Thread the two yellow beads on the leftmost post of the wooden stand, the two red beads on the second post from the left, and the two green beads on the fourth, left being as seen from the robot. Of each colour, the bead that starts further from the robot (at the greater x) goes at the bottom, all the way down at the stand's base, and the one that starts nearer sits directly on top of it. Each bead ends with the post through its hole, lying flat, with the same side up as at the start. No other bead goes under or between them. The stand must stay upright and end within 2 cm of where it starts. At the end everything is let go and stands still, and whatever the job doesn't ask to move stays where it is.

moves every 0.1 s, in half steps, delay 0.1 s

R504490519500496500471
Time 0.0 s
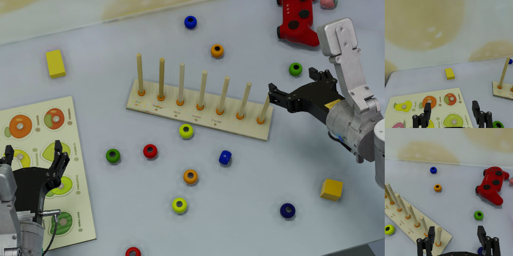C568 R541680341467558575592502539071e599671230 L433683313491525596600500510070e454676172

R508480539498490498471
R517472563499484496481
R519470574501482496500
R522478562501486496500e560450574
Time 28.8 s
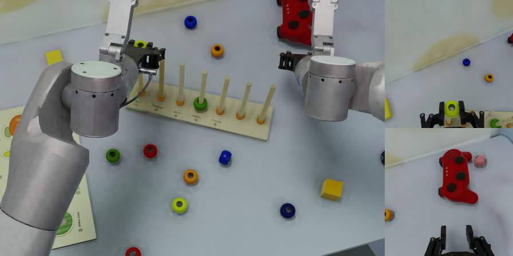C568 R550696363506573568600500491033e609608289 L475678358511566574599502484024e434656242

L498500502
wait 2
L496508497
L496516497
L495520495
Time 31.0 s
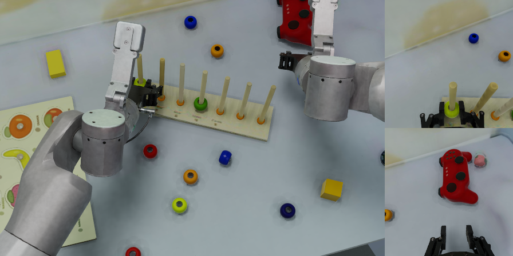C568 R550696363506573568600500491033e609608289 L473705354511566574599502484024e429659236

L496516497
L498512498500502500514
L498506498500502500508
L496502499500500502506
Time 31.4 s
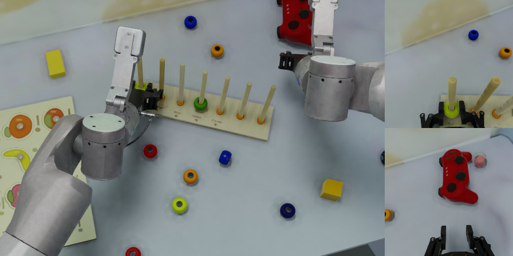C568 R550696363506573568600500491033e609608289 L473706354512566574598502483033e429659235

hold
hold
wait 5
L500486480
L499472457502500498500
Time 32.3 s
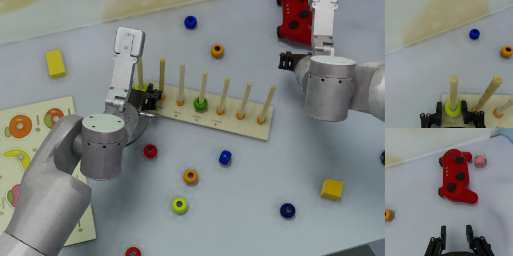C568 R550696363506573568600500491033e609608289 L473706352511567574599503483033e428660233

L504466442507498495509
L506472432509498496509
L511478437509500496507
L510482435509498496500
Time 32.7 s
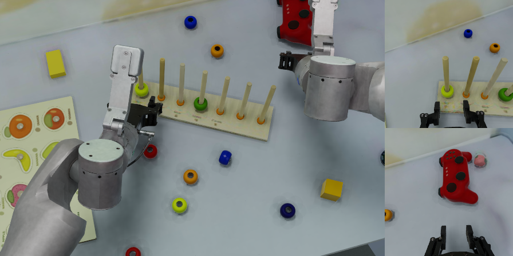C568 R550696363506573568600500491033e609608289 L474700341511562578599502484041e424663224

L510486435509498496500
L513490437509500496500
L508494455507498497500
L507506465
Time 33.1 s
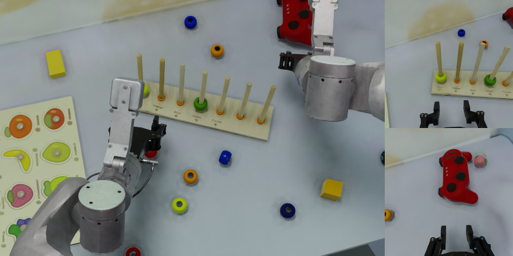C568 R550696363506573568600500491033e609608289 L476697330511557582599501486041e421664214

L508514473504500499500
L507518477
L506518479
L506512483502500498500
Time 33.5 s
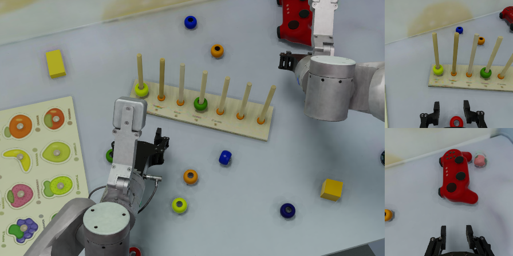C568 R550696363506573568600500491033e609608289 L477700326512555583599500486041e420665210

L503508486
L503510484
L505508487
L505508487502500498500
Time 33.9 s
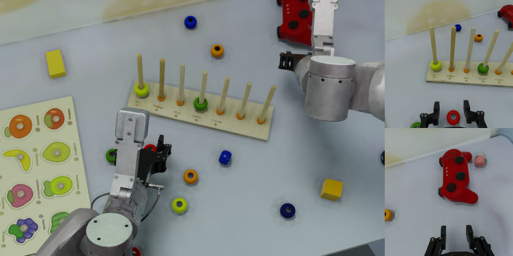C568 R550696363506573568600500491033e609608289 L478701323512554583599500486041e420666207

L502506492e505506487
L501504494
hold
hold
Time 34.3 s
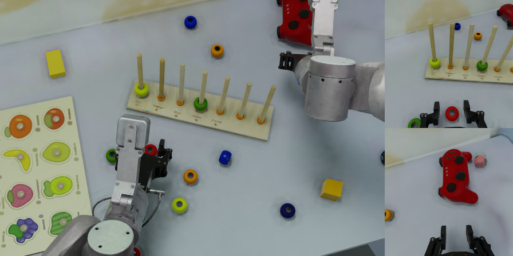C568 R550696363506573568600500491033e609608289 L478702322512553584599500486041e420666206

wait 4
L500520500
L500538500
L498544498
L500536498
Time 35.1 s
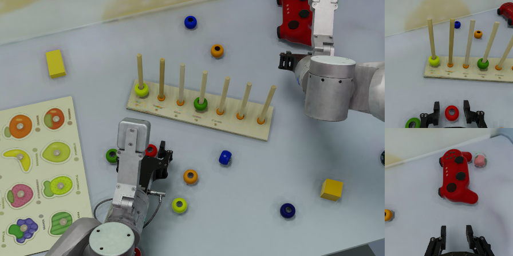C568 R550696363506573568600500491033e609608289 L478707322512553584599500486041e421667205

L500522498
L500514498
L500506500500500500494
L500504500500500500494
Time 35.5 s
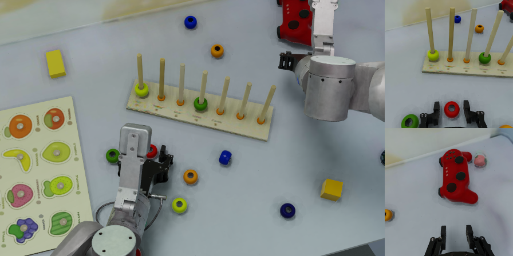C568 R550696363506573568600500491033e609608289 L478709322512553584599500486040e421667205

L500504500500500500488
L500504500500500500488
L500502498498500500488
L500502498498500500488
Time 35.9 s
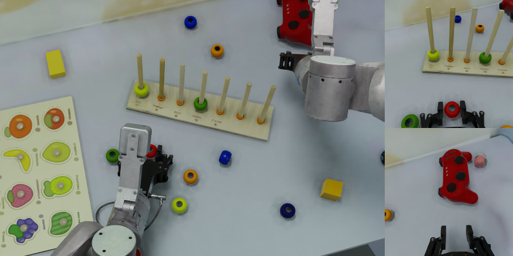C568 R550696363506573568600500491033e609608289 L478710322512553584599500486025e421667205

L500500500500500500488
L500500502500500500488
L500500502500500500494
L500500500500500500494
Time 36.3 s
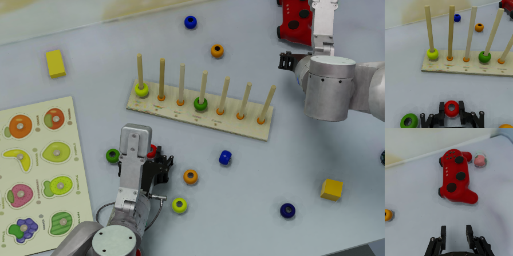C568 R550696363506573568600500491033e609608289 L478710322512554584599500486024e421667206

L500474508500500500494
L500446518500500502504
L505412542498500502500
L511400555493500503500
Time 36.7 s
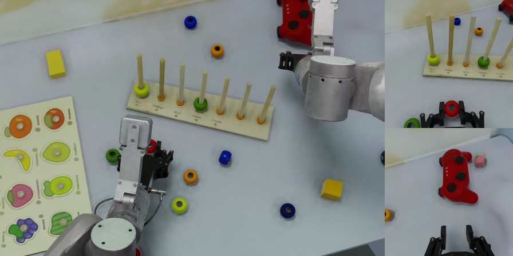C568 R550696363506573568600500491033e609608289 L479703325512557582599500486024e423667211

L511390572493500505500
L513390576493502505500
L514396587493500505500
L516404591493500505500
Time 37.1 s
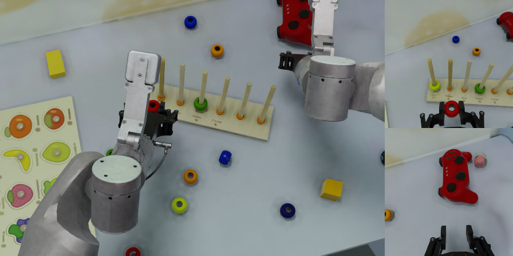C568 R550696363506573568600500491033e609608289 L481683338510563577599503485024e429665226

L517444575
L509478555498500502500
L503506535e488462536
L504504528e481462531
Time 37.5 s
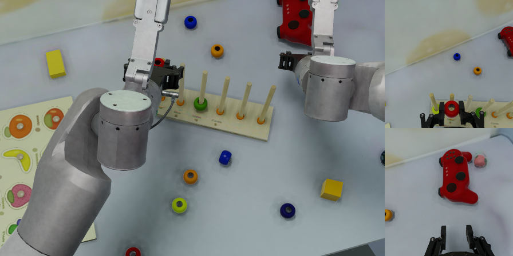C568 R550696363506573568600500491033e609608289 L485677350511566575599502484024e435659240

L493502523
L496502518498498502500
L501502516
L503502517e492474519
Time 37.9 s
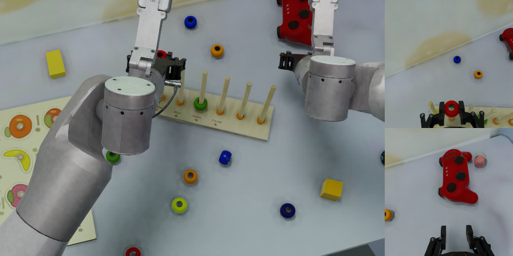C568 R550696363506573568600500491033e609608289 L484677353509566574599503485024e433655244

L501502516e488472520
L493502515499500504500
L494500509
hold
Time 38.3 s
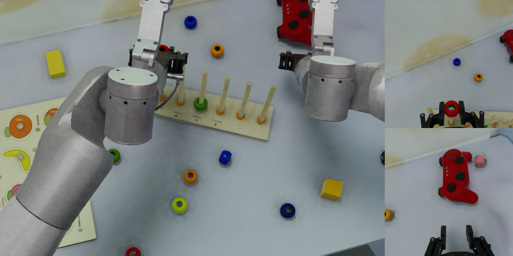C568 R550696363506573568600500491033e609608289 L484678356509567574599504485024e433652246

hold
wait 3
L502510498
L502518498
L500520498
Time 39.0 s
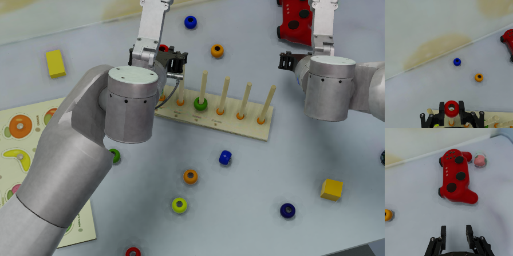C568 R550696363506573568600500491033e609608289 L485679356509567574599504484024e433652246

L496518497
L495520497
L493524494e487496495
L492548490e486502489
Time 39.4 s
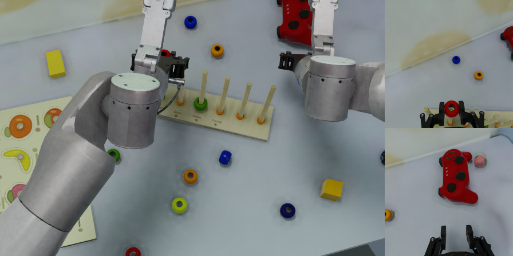C568 R550696363506573568600500491033e609608289 L485683355510567574599503484024e432653245

L490566490
L489576485
L489568485
L490550490
